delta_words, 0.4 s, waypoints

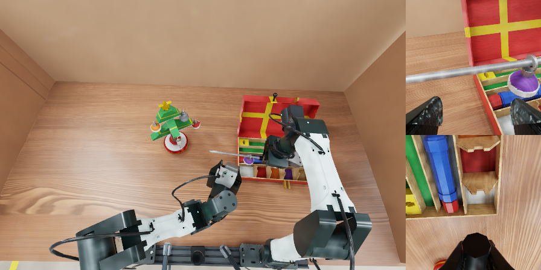R 221 696 252, -22 98 3, -15 0 -99, 17. L 90 695 225, 36 26 90, 93 0 -37, 50. Camera 862, 0 89 45, 100 1 0

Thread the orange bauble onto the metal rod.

R right 0 close 17 L left 124 up 43 away 4 tipaway 1 ccw 7 tipright 1 close 1
